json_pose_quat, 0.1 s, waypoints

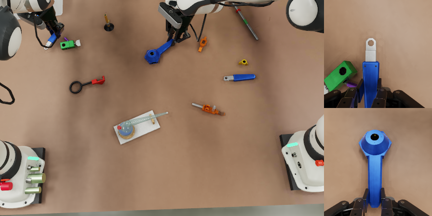R 506 -67 22, -27 36 -89, 80 59 0, 24. L 566 443 40, -10 5 -99, 53 85 -1, 27. Camera -185 -6 1067, 34 0 -94, -5 -100 -2
{"right": {"position": [0.506, -0.067, 0.022], "rotation": [0.207, -0.438, -0.868, -0.104], "gripper": 0.024}, "left": {"position": [0.566, 0.443, 0.040], "rotation": [0.054, -0.273, -0.960, -0.012], "gripper": 0.027}}

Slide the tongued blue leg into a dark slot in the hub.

{"right": {"rotation": [0.206, -0.434, -0.871, -0.100], "gripper": 0.000}, "left": {"position": [0.551, 0.437, 0.070], "rotation": [0.062, -0.354, -0.933, 0.002], "gripper": 0.000}}
